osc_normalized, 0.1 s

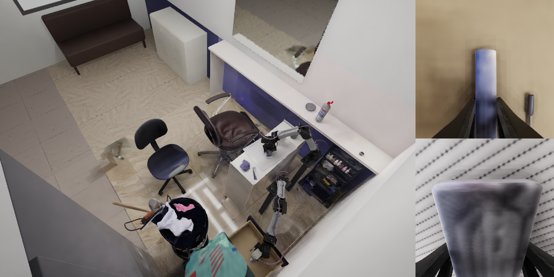R 290 55 290, 1 1 -100, -52 -86 -1, 66. L -286 751 184, -3 46 -89, 100 7 0, 21. Camera -263 1209 2139, 45 -35 -82, -61 -79 0

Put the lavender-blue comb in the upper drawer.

[0.000, 0.000, 0.000, 0.000, 0.000, 0.000, 0.44, 0.000, 0.000, 0.000, 0.000, 0.000, 0.000, 1.00]
